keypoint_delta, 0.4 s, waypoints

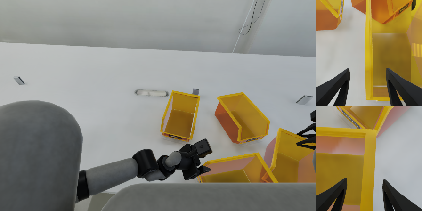R 576 551 342, -53 79 32, 55 3 83, 50. L 170 553 245, 85 50 14, 16 0 -99, 48. Base. Camera 671, 0 72 70, 100 0 0

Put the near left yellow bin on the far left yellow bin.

R499507501498501497504500504 L502505500502500496501500505
